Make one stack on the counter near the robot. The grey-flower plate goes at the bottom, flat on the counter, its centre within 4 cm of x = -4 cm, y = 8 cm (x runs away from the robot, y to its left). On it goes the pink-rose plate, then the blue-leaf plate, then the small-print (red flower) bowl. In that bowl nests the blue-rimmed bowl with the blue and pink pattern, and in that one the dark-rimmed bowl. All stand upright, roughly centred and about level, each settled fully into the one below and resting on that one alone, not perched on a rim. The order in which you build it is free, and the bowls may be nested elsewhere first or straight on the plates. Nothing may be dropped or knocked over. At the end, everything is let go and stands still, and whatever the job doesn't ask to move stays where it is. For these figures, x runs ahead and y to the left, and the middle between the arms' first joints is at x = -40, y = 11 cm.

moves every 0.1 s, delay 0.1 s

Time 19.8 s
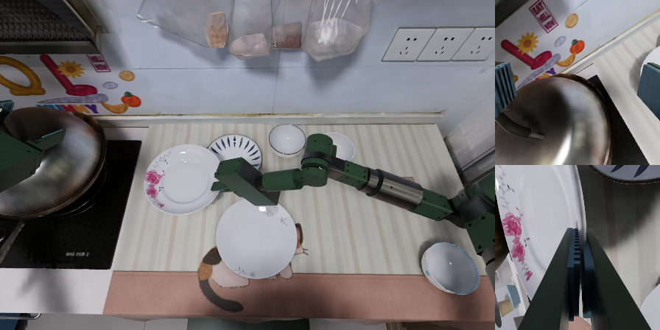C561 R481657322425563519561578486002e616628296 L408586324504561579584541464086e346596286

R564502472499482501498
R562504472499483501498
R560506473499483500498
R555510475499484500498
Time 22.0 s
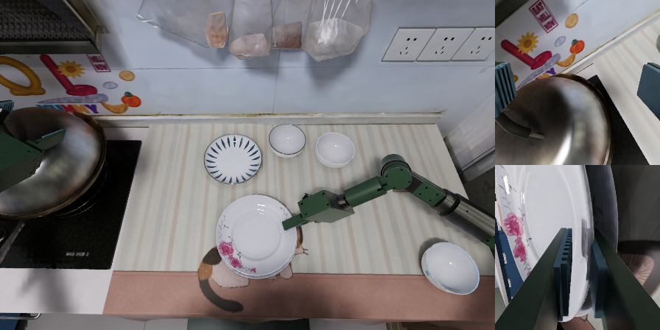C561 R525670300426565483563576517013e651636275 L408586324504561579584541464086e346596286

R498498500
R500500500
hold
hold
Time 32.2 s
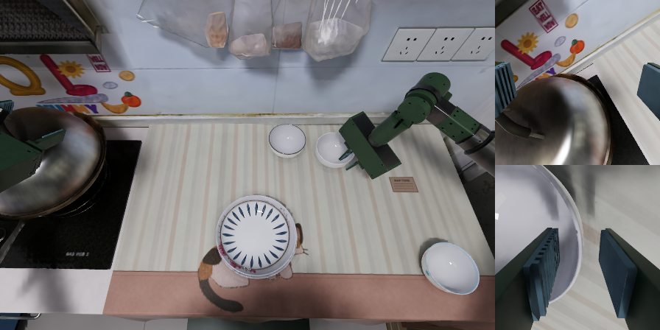C561 R572666347491598517546519413028e645605286 L408586324504561579584541464086e346596286

hold
R500500500500500500471
R500499500500500500471
R500499500500500500486
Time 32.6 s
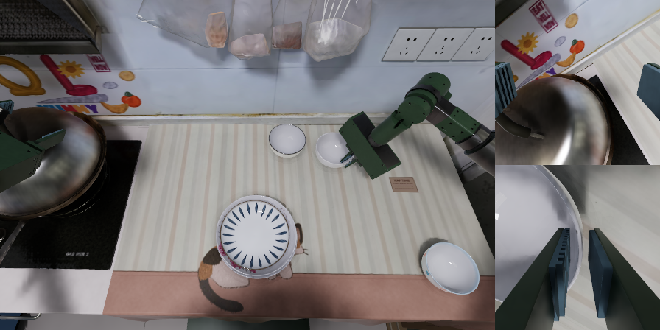C561 R572666347491598517547519414002e645605286 L408586324504561579584541464086e346596286

hold
R500493500
R500487500
R492481492500496500498
R483477483500493500498
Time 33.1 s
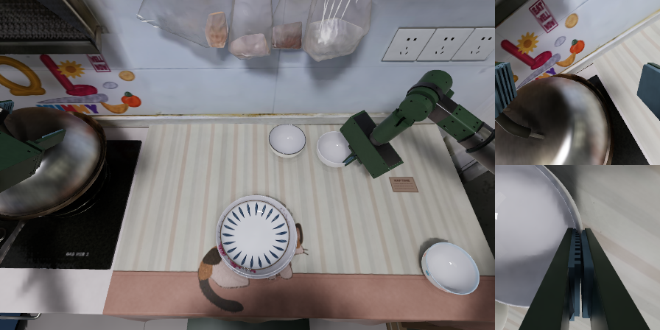C561 R572662345492598516548518414002e644604287 L408586324504561579584541464086e346596286

R469481469500489500498
R459488458500486500498
R454490453500483500498
R454489452500483500498
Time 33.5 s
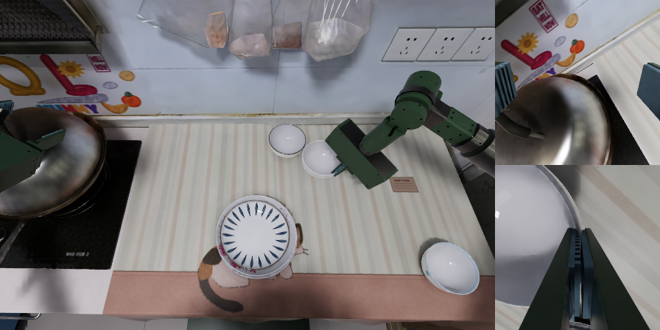C561 R558657332489598514562518423002e640601289 L408586324504561579584541464086e346596286

R453489451501483500498
R452489451501482500498
R453490452500482500498
R454491452500483500498
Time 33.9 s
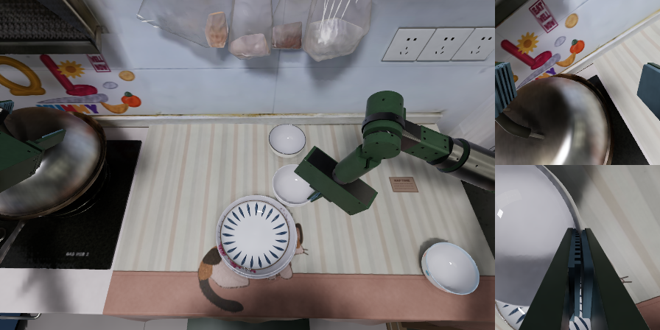C561 R538652312486598511579518442002e629599295 L408586324504561579584541464086e346596286

R457495455500484500498
R459498458500485500498
R471500470500490500498
R482501480500493500498
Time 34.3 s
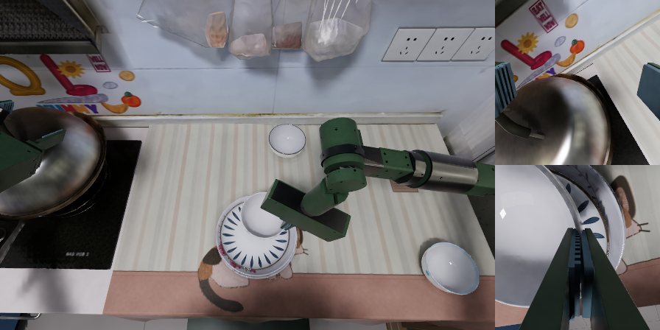C561 R519651293483598507591519462002e613597300 L408586324504561579584541464086e346596286

R492501491500497500498
R497500498
hold
hold
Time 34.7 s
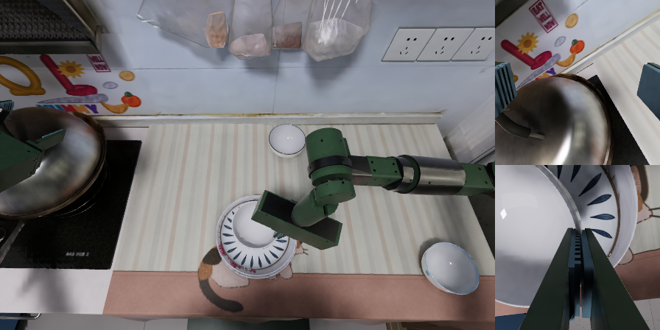C561 R517651291483598507592518464002e609598301 L408586324504561579584541464086e346596286

hold
R499506499
R498512499499500500498
R499518499
R499522500
R500516500
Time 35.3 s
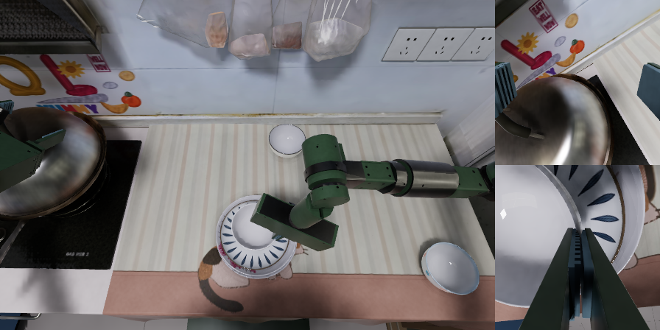C561 R517657291483598506591518463002e609601301 L408586324504561579584541464086e346596286

R500510500
R500504500500500500522
R500500500500500500523
R500499500500500500512
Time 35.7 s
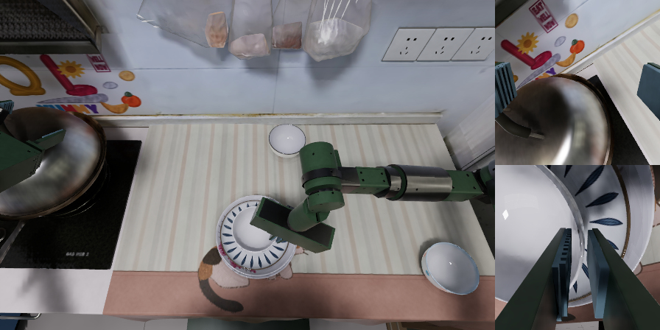C561 R517660291483598506591518464017e609603301 L408586324504561579584541464086e346596286

hold
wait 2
R501495499
R502490499
R510481498502499501500
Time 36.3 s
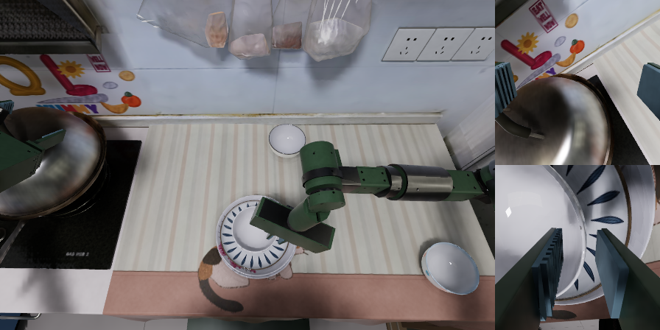C561 R516659291482598506591519464023e610602301 L408586324504561579584541464086e346596286

R518474497503498501500
R541483494510495498505
R560494491516493496505
R571499489517493490500
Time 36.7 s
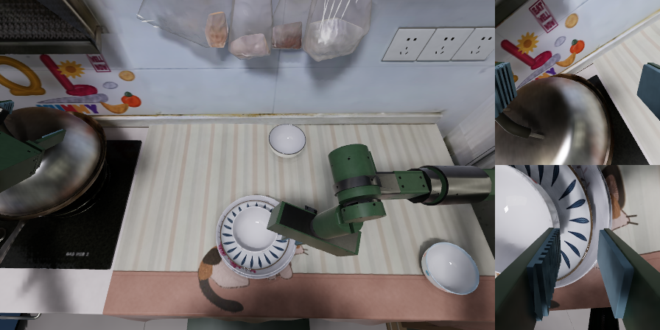C561 R528651288483597515593521471027e618595298 L408586324504561579584541464086e346596286

R575500489517493485500
R576501488513492478500
R578501488508493473500
R576501487498494470500
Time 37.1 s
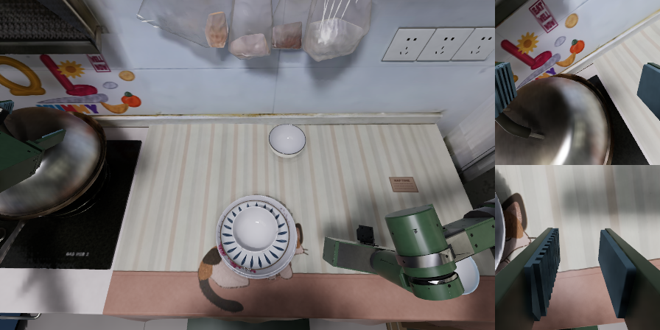C561 R560651282506594534599499485028e632586292 L408586324504561579584541464086e346596286

R575503486490496469500
R570504486483497474500
R566505485477498478500e536493478
R547505489481500487500e531488478
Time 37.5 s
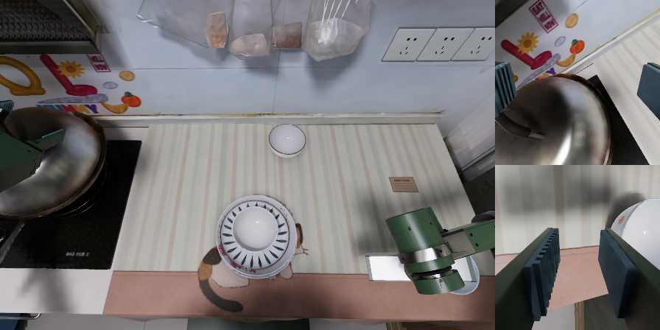C561 R591653276542589519591458498028e638583288 L408586324504561579584541464086e346596286

R530502494487501494500
R514502497493500497500
R504501499e502496497
Re500495498
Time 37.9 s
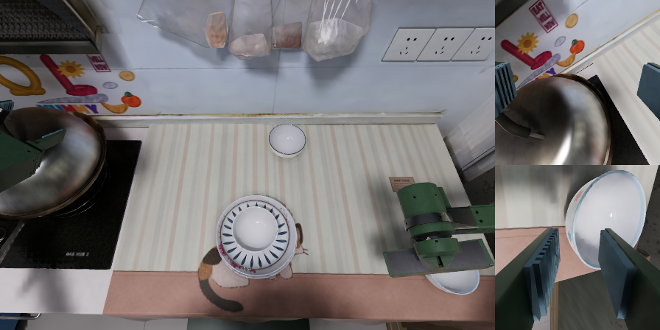C561 R602654273550586504586449505028e647582282 L408586324504561579584541464086e346596286

hold
hold
hold
R502505500
R505510499
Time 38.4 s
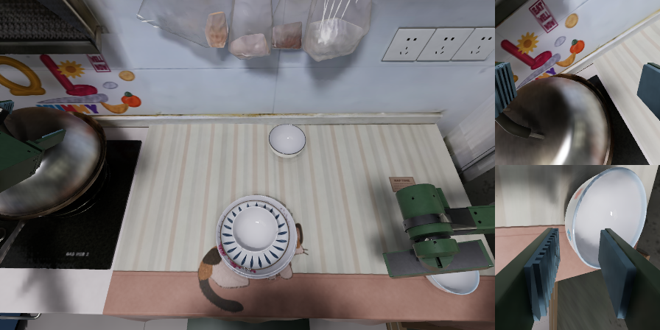C561 R603654273551586504586449505028e647581281 L408586324504561579584541464086e346596286

R508516499e508499494
R511519500e510499492
R511517501
R510516501
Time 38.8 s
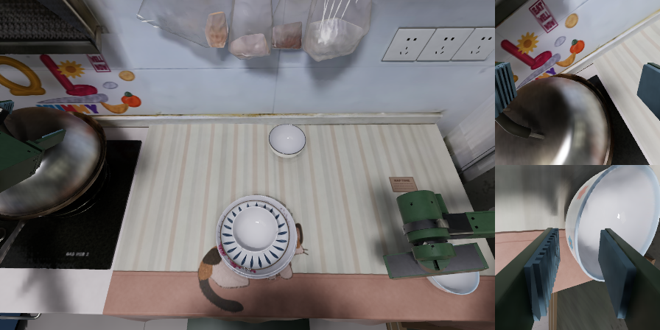C561 R606660273551586504586449506028e649582280 L408586324504561579584541464086e346596286

R507512500
R504508500
R502504500
Re501495498
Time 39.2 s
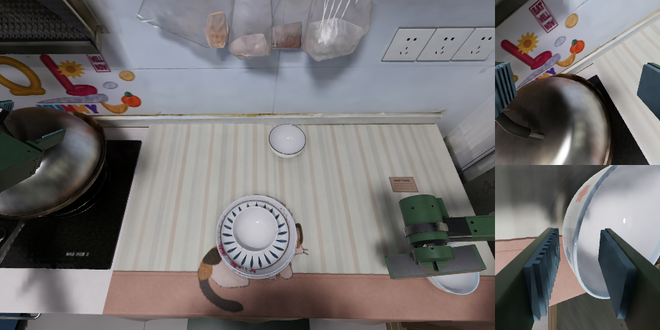C561 R608665273551586504586449505028e652584279 L408586324504561579584541464086e346596286

Re500494498
hold
hold
hold
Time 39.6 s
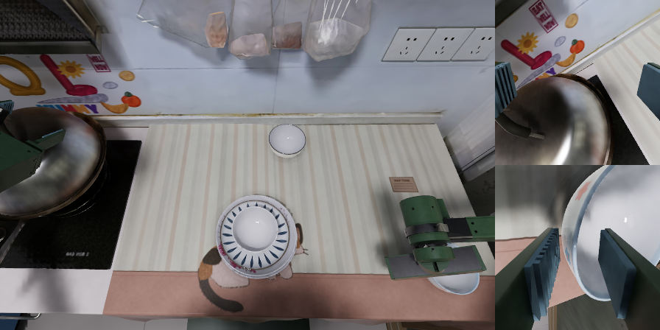C561 R609665273551586504586449505028e652583278 L408586324504561579584541464086e346596286

R500499500500500500471
R500498500500500500471
R500499500500500500487
R500499500500500500492
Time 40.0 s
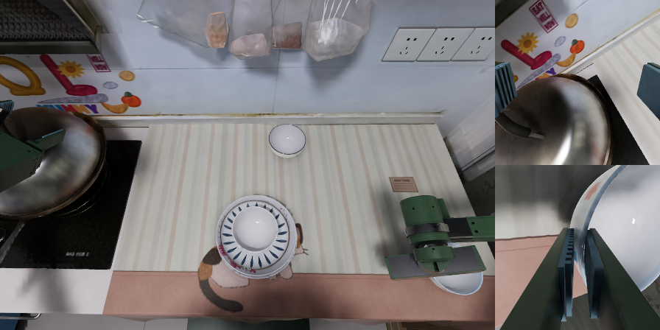C561 R608665273550586503586450506008e652583278 L408586324504561579584541464086e346596286

R500494500500500500492
R500488500500500500492
R496482509500497500492
R491479518501494500492
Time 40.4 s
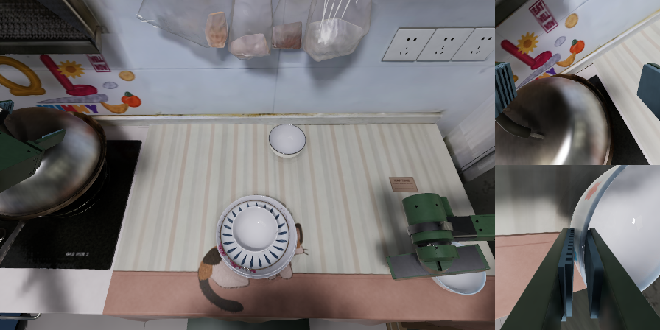C561 R608661274550586504586450508008e651580278 L408586324504561579584541464086e346596286

R484485531501490500492e487483504
R478491541500487500492e483487509
R465491539501479500492
R455490532501471500492
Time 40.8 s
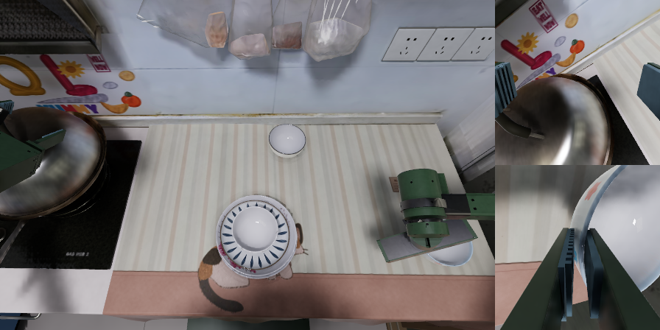C561 R600656287549586513584450522008e645576281 L408586324504561579584541464086e346596286

R445488522500465500493
R440486515500462500493
R436486508500460501493
R435485503501460501493
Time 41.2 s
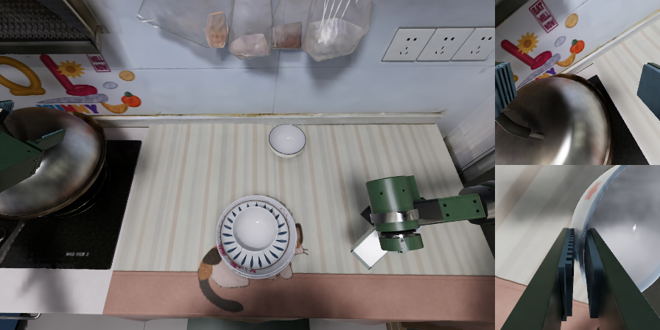C561 R577651296535587535561450562008e631571288 L408586324504561579584541464086e346596286

R434485499501459500493
R434485497501459500493
R436487495500460501493e480503508
R437488493500461501493e484508508
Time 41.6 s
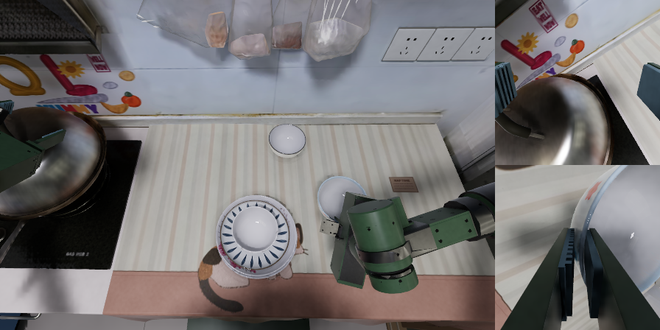C561 R546644297505586550507450586007e618568292 L408586324504561579584541464086e346596286

R439490489500463501493
R441491486500464500493
R447495483500467500493
R452498481500471501493
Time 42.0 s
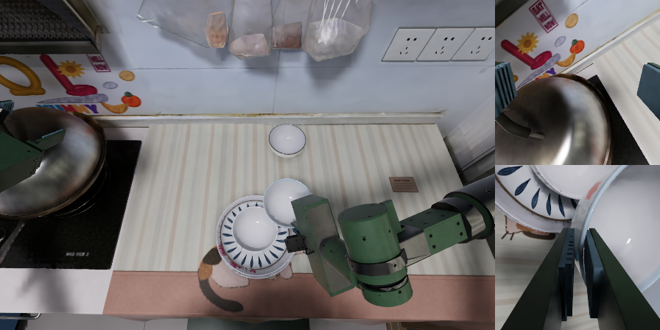C561 R525641292482587546466450580007e613571294 L408586324504561579584541464086e346596286

R467500484500480501493
R480501488500488500493
R491501494500495500493
R497500498
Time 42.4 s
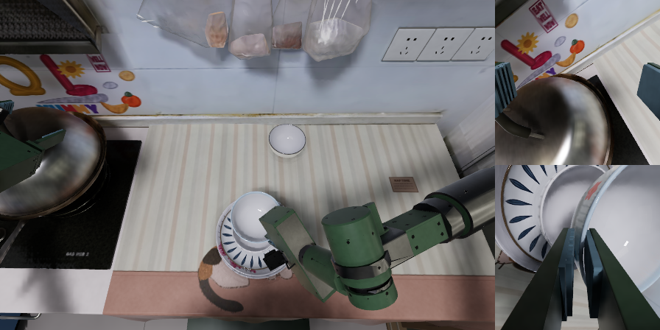C561 R512641287470587540446450568007e608574296 L408586324504561579584541464086e346596286

hold
hold
R500506498497500497493
R500512496495500494493
R500520496497500496493
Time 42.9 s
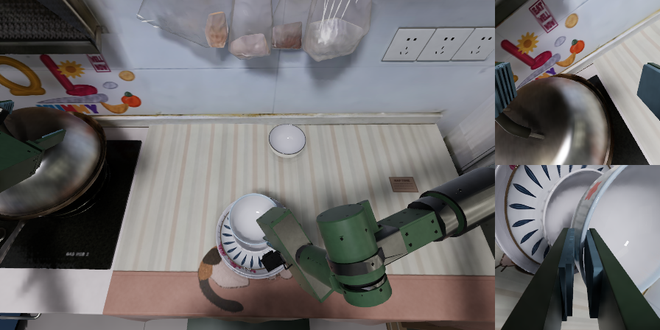C561 R512644286473589536444455570007e606575297 L408586324504561579584541464086e346596286

R500526498499500498493
R500524499
R500520499
R500514499
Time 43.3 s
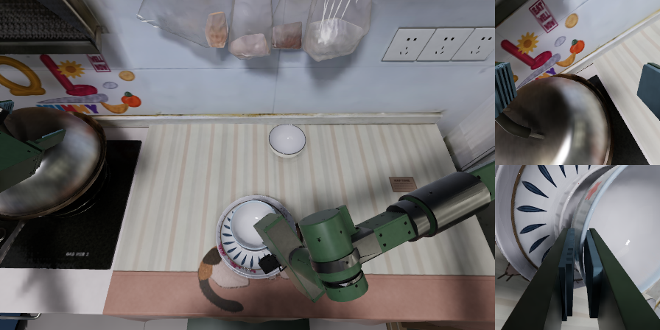C561 R512652286475590536444456570007e603579299 L408586324504561579584541464086e346596286

R500510500
R500504500499500500517
R500500500499500500517
R500499500500500500509
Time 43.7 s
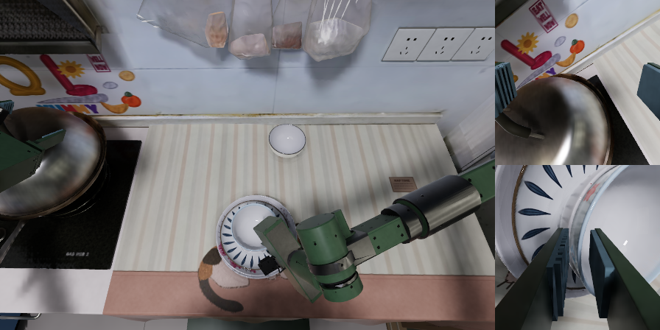C561 R512655285475590535443457570023e603581299 L408586324504561579584541464086e346596286

hold
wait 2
R501496498
R502492496
R505482495
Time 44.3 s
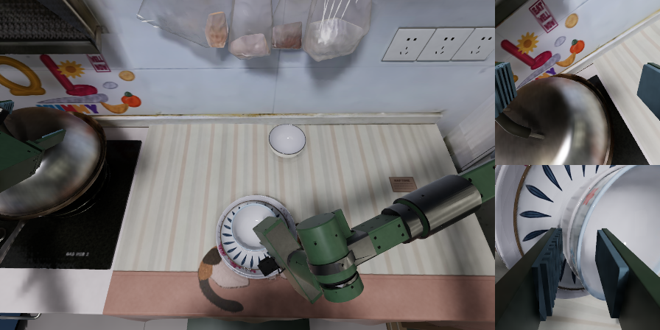C561 R512655285474590535443457570023e603580299 L408586324504561579584541464086e346596286

R508473494
R510470518499508500505
R511471542499515499505
R513481559498519499500
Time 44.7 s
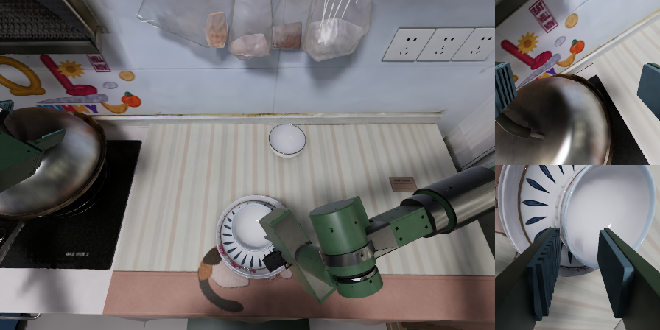C561 R515644288477591535449458575027e607575297 L408586324504561579584541464086e346596286

R513491566497521499500
R515498570497523499500
R514500571497523500500
R514507569497523500500
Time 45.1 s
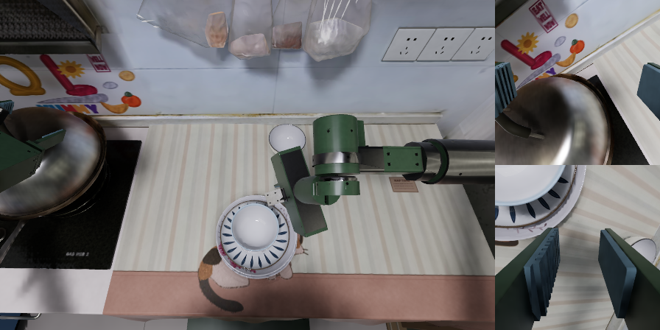C561 R521639316489592537474461588028e610575296 L408586324504561579584541464086e346596286

R514514567497522500500
R511523557498519500500e487523508
R509530550498517500500e485526508
R505527531498511500500
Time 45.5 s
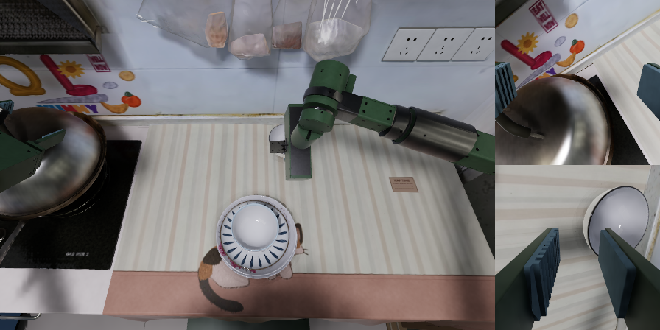C561 R528648346502594535506465593028e607583299 L408586324504561579584541464086e346596286

R503521518499506500500
R501511507
R501503502
hold
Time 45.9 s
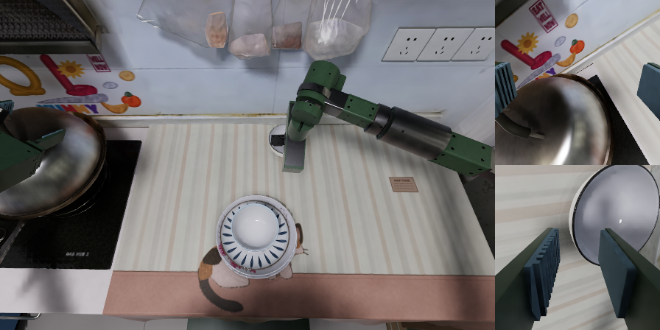C561 R529653351504594534511465593028e605587300 L408586324504561579584541464086e346596286

hold
R498505501
R497510502
R497517504
R498521506
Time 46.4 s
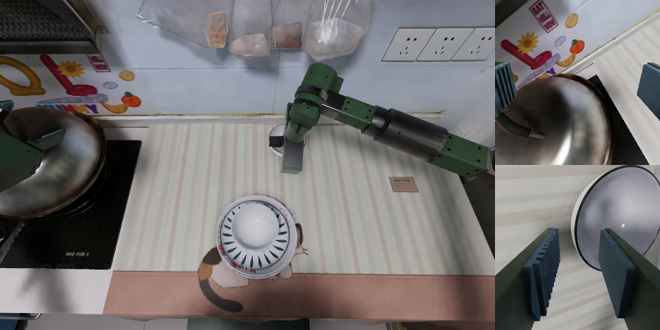C561 R528656351504594534511465593028e604589301 L408586324504561579584541464086e346596286

R500520506
R501517506
R500512504
R500508502
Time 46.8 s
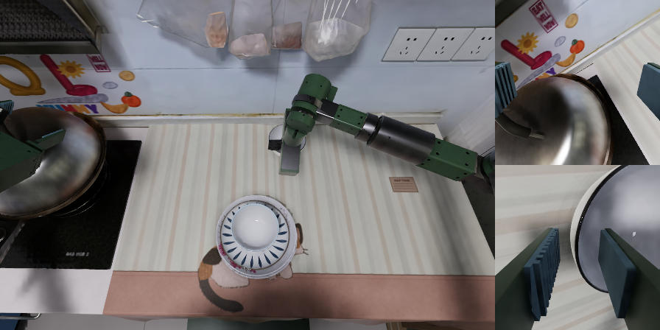C561 R528663354504594534511466593028e604593301 L408586324504561579584541464086e346596286

R500504501
hold
hold
hold
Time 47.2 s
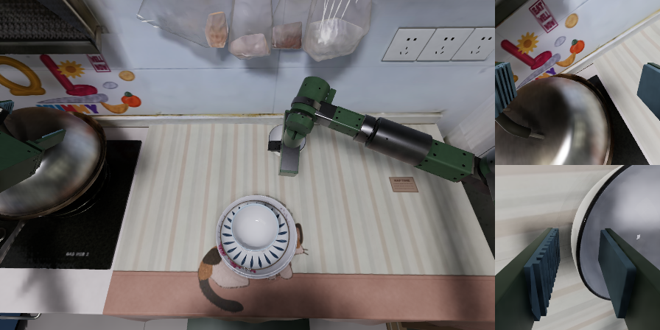C561 R528665354504594534511466593028e603594301 L408586324504561579584541464086e346596286

R500499500500499500471
R500499500500500500471
R500499500500500500487
hold
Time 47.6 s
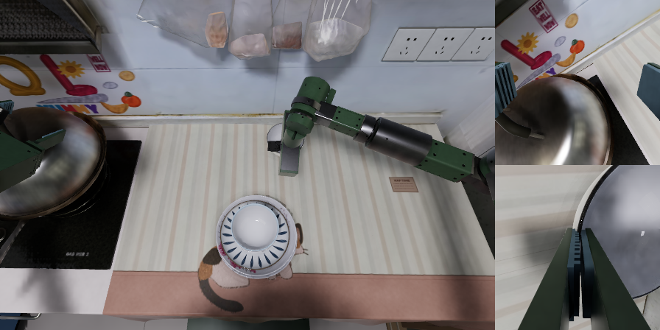C561 R528665354504594534510466593002e603594301 L408586324504561579584541464086e346596286

R500494500
R500488500
R498476494500498500498
R498466489500495500498
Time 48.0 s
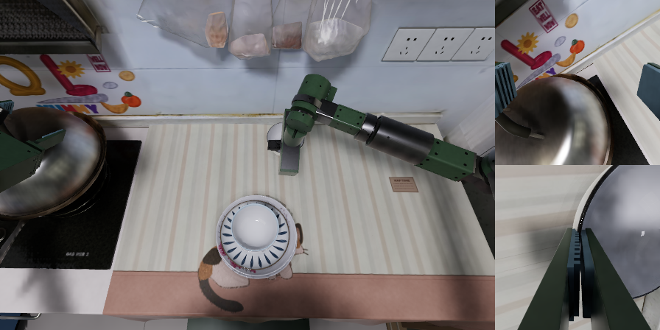C561 R528661353504594534510466593002e604591301 L408586324504561579584541464086e346596286

R494465473500488500498
R492468459500483500498
R490472448500479500498
R490476443501477500498
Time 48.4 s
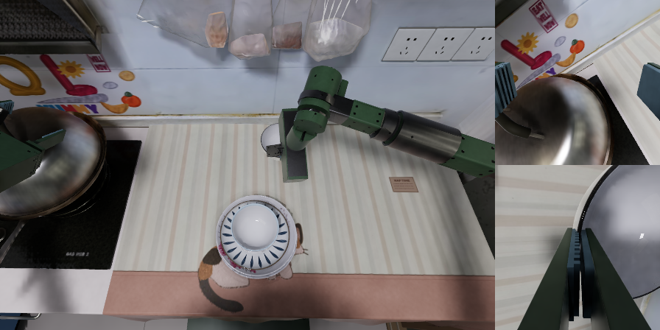C561 R524649340497594533491466594002e607585299 L408586324504561579584541464086e346596286

R490479440501475500498
R489480439500475500498
R489483439500475500498
R489484439500475500498
